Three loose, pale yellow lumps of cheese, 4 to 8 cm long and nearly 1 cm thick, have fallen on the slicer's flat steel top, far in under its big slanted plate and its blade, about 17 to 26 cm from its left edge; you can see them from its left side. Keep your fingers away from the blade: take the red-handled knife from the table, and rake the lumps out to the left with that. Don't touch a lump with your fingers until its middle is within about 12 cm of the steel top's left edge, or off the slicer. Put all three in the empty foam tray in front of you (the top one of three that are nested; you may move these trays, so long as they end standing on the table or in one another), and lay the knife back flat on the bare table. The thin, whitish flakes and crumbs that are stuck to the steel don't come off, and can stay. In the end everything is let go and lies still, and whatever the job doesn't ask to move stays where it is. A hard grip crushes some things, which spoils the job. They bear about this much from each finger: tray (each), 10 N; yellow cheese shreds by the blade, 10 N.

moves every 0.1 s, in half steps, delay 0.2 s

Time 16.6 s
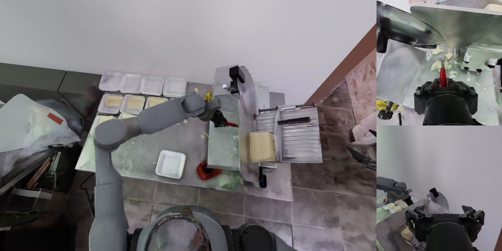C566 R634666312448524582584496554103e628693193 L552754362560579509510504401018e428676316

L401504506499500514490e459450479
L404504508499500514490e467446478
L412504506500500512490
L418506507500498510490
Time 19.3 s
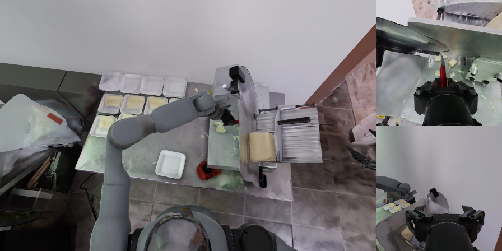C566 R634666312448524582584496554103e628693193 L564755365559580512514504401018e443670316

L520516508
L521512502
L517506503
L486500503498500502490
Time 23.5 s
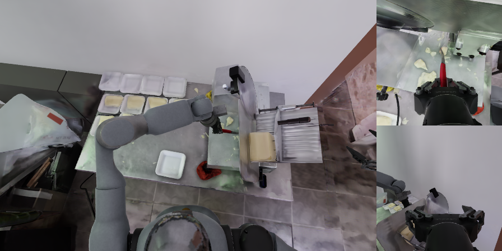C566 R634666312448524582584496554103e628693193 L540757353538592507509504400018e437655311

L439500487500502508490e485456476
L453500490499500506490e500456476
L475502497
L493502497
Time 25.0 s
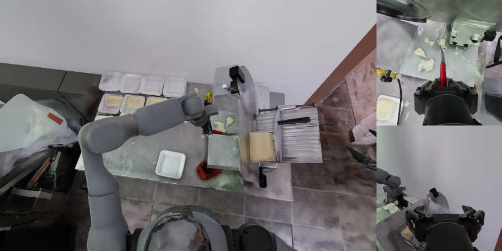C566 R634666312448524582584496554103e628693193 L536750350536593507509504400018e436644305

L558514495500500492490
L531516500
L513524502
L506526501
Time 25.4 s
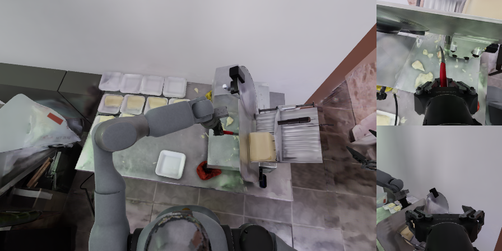C566 R634666312448524582584496554103e628693193 L547754349541591508510504401018e442648308

L504526501
L481514497500502502490
L460504493499500504490
L432498486500500508490
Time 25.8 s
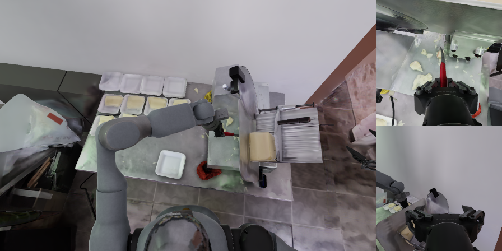C566 R634666312448524582584496554103e628693193 L547758349541591508509504401018e442650309

L413498482500500510490
L413500480498500511490
L421502480498500511490
L442502484500502508490
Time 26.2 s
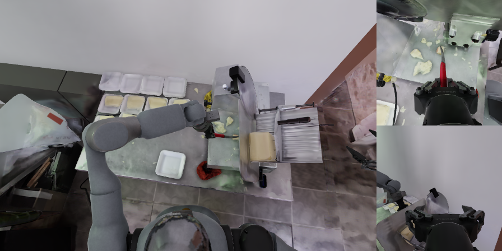C566 R634666312448524582584496554103e628693193 L533758347536593507510504401018e435646306

L455502488
L478502492e500482488
L491500498e509486492
hold
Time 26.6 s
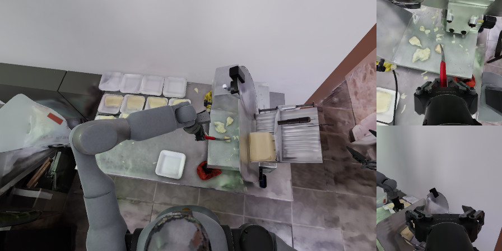C566 R634666312448524582584496554103e628693193 L522758344532594507509504400018e429642303

hold
hold
L491476504
L481450508500498498490
L437482532504498487490
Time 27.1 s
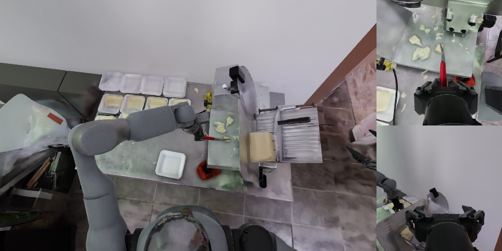C566 R634666312448524582584496554103e628693193 L521757343532595506508503400018e426641301

L395528546504498479490
L367562541498496480490
L378558535500498478490
L383562540501498475490
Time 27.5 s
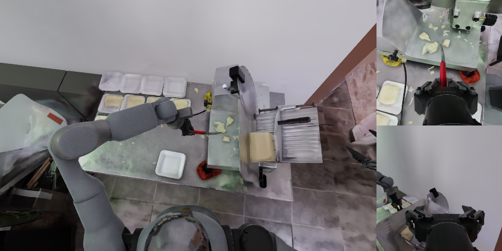C566 R634666312448524582584496554103e628693193 L503758352543590509510505401018e411644298

L383570540500496476490
L399592537500496476490e413608494
L413606535503496475490e426624497
L443624521501496475490
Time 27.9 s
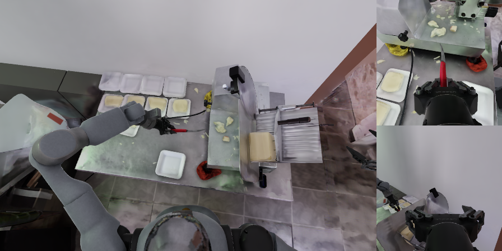C566 R634666312448524582584496554103e628693193 L480772360559580510511505401018e393660297

L464634515502496477490
L479632508502496479490e492626514
L479630508503496483490e499628506
L487584508502496489490
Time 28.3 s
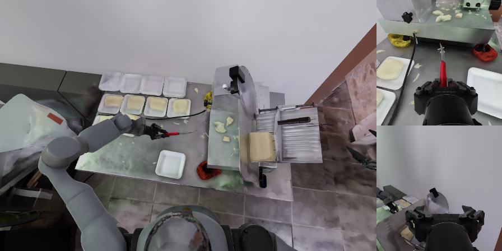C566 R634666312448524582584496554103e628693193 L473795362571570512513504401018e386681298

L489548508
L502514512
L503512504
L500510500
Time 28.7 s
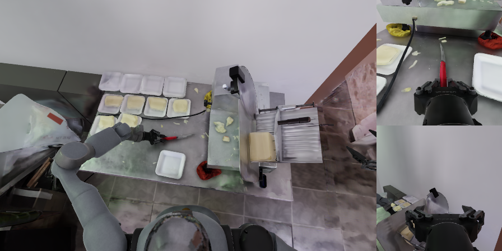C566 R634666312448524582584496554103e628693193 L471810363575565514514504401018e387696300

L500504502
hold
hold
hold
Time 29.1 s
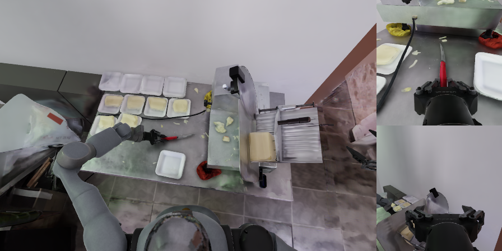C566 R634666312448524582584496554103e628693193 L471811363575565514514505401018e387697300

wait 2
L500502500500500500540
L500502498500500500540
L502502498500500500540
L500502498498500500537
L500470498498500500524
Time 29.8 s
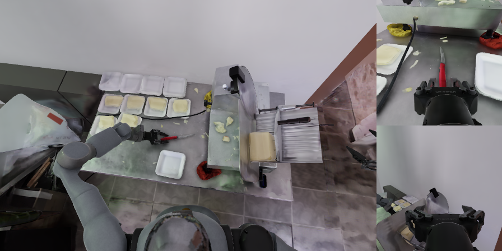C566 R634666312448524582584496554103e628693193 L471811363575565514515505401049e387697300

L500440500500500500513
L534404508502502500500
L564392506502506500500
L596392504502508498500e502466502
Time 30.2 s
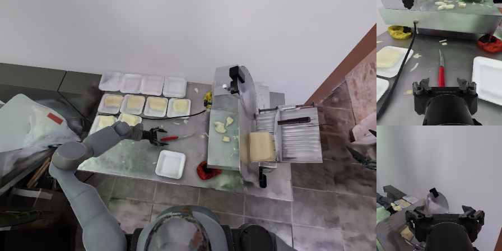C566 R634666312448524582584496554103e628693193 L471802363574566514515504401079e386692299

L607404506500508498500e512482510
L615410505500508498500
L614414509502508500500
L618428511502508500500
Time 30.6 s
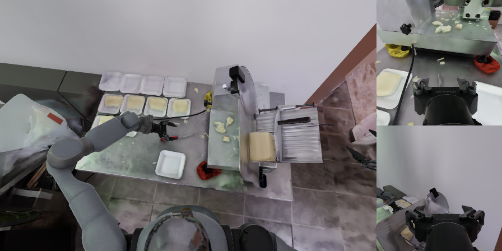C566 R634666312448524582584496554103e628693193 L489786364574566510511503401079e388686300

L624444511502508500500e560506538
L629466513502508500500e571526542
L631482514500508498500
L619500514500508500500
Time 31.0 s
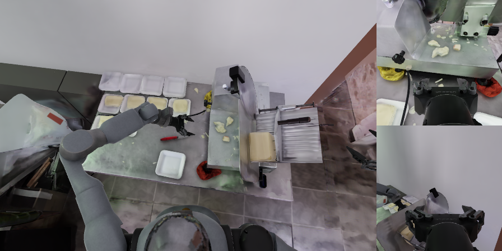C566 R634666312448524582584496554103e628693193 L514773365575566506504504400079e400683308

L607502517500506500500
L578502516e563536519
L557500514500502500500e543536510
L527498511
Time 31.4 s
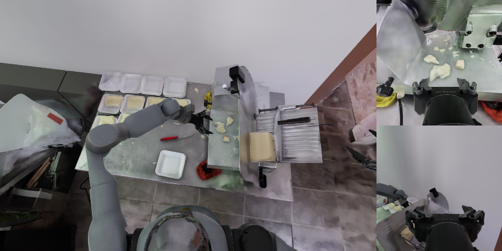C566 R634666312448524582584496554103e628693193 L538773366574567501498504400079e417688315

L509496506
L497496505
L499496504
L499496504
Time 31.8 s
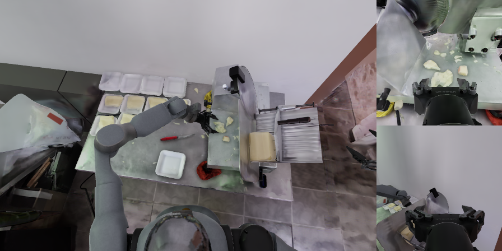C566 R634666312448524582584496554103e628693193 L544773368575567500497503400079e422692317

L498496502
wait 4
L504504501
L508508500
L514514499
L518518499
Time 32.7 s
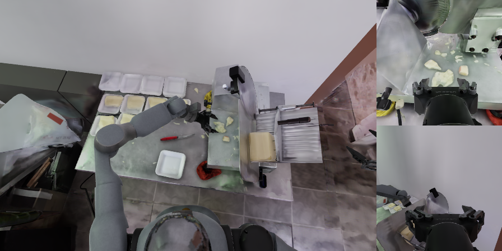C566 R634666312448524582584496554103e628693193 L543773368575567501498503400079e423692317

L512520500
L504518501e502524500
L502516502e498524498
L504510499
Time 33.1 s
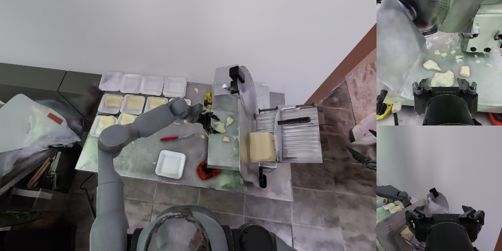C566 R634666312448524582584496554103e628693193 L546776368574567501498504400079e425694317

L500504502
hold
hold
hold
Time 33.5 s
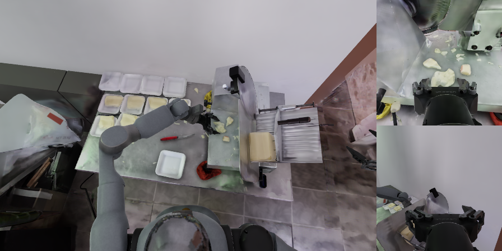C566 R634666312448524582584496554103e628693193 L546778368575567501498503400079e425697317

L500500500500500500495
L500500500500500500495
L500500500500500500495
L500500500500500500495
L500500500500500500495
L500500500500500500495
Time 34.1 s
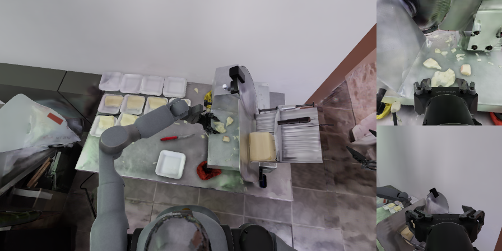C566 R634666312448524582584496554103e628693193 L546778368575567501498503400074e425697317

L500500500500500500495
L500500500500500500495
L500500500500500500495
L500500500500500500495
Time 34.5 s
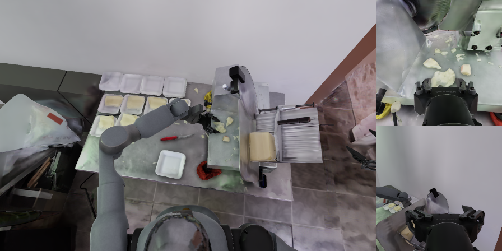C566 R634666312448524582584496554103e628693193 L546778368575567501498503400067e425697317

hold
L500484500
L500468500500500500508
L468458482502504500500
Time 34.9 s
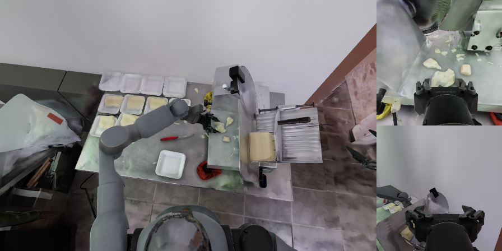C566 R634666312448524582584496554103e628693193 L546778368574567501498503400066e424697317

L434460463502508500500
L404482445500512502500e403492469
L396498432500514502500e397504462
L393502426498514500500
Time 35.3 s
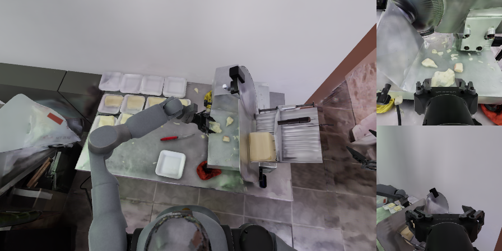C566 R634666312448524582584496554103e628693193 L533771362574568498493505400066e412692313

L395504426500516502500
L393506430500516502500
L393506430500514502500e416508440
L394524434500514502500e422520439
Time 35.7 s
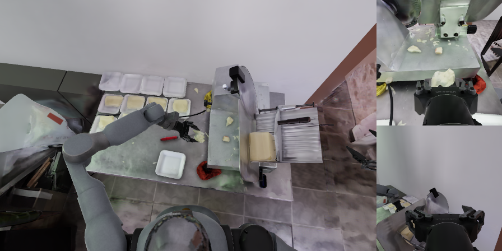C566 R634666312448524582584496554103e628693193 L510772349572568490483504402066e393692303

L402536433500512500500
L407558438500512502500
L410572442498512502500
L419586446498510500500e468540459
